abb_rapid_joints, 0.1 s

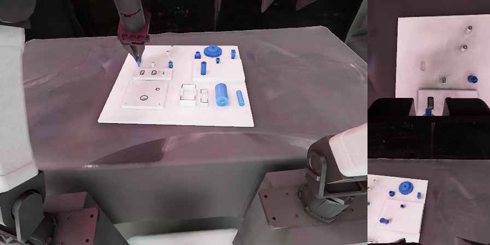R joints -1 71 71 -41 0 0, 336 -255 217, 75 -1 -66, -1 -100 0, 74. L joints -24 120 100 -47 -10 -12, 428 82 69, 43 0 -90, -16 -98 -8, 6. Camera -137 -2 393, 68 -5 -73, -10 -99 -3
T_ROB_R: MoveAbsJ [-0.9,71.5,70.9,-40.9,-0.4,-0.2], vmax, fine, tool0;
T_ROB_R: g_MoveTo 74.0;
T_ROB_L: MoveAbsJ [-23.9,119.7,100.2,-46.9,-10.1,-11.6], vmax, fine, tool0;
T_ROB_L: g_MoveTo 6.2;

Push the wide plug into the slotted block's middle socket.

T_ROB_L: MoveAbsJ [-23.6,120.5,98.9,-44.5,-9.9,-10.0], vmax, fine, tool0;
T_ROB_L: g_MoveTo 0.0;
